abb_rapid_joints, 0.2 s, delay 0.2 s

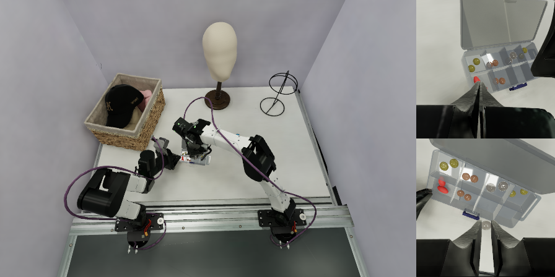R joints 53 127 111 -60 9 40, 282 66 60, 26 9 -96, 22 -97 -4, 12. L joints -16 83 10 53 22 -15, 289 149 40, 74 -59 -32, -48 -80 36, 0. Camera -170 16 945, 53 -1 -85, -3 -100 0
T_ROB_R: MoveAbsJ [52.7,127.3,110.7,-60.3,8.8,39.7], vmax, fine, tool0;
T_ROB_R: g_MoveTo 12.3;
T_ROB_L: MoveAbsJ [-15.9,82.9,9.7,53.3,21.7,-15.2], vmax, fine, tool0;
T_ROB_L: g_MoveTo 0.0;

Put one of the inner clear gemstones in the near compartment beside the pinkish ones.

T_ROB_R: MoveAbsJ [52.2,129.9,111.4,-60.6,10.1,40.6], vmax, fine, tool0;
T_ROB_R: g_MoveTo 0.0;
T_ROB_L: MoveAbsJ [-15.8,83.0,9.3,49.9,22.5,-15.5], vmax, fine, tool0;
